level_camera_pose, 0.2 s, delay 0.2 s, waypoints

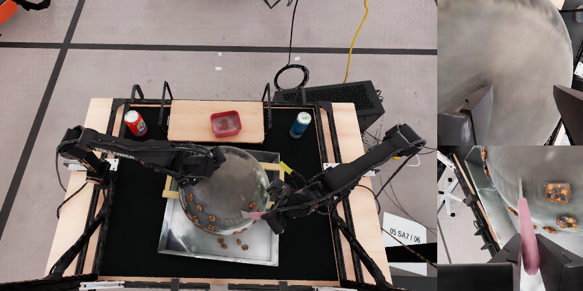R 134 818 131, -66 73 -16, 47 57 67, 11. L -26 820 277, 52 82 23, 75 -57 33, 49. Camera 1026, -1 91 41, 100 1 0
R533705283434573484547557567011 L494705319552582523575443533049

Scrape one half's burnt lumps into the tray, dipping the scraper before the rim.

R542706284428567482535558573000 L494706319551583523576444533050
